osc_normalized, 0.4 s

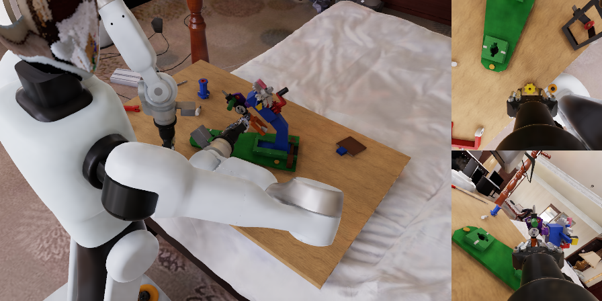R 527 -18 246, 94 32 -12, 31 -62 72, 20. L 296 104 114, 0 -1 -100, -66 -75 1, 50. Camera -198 -616 1003, 52 49 -70, 69 -72 0

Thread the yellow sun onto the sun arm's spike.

[0.000, 0.000, 0.000, 0.000, 0.000, 0.000, 1.00, -0.002, -0.001, -0.001, -0.004, 0.001, 0.001, 0.07]
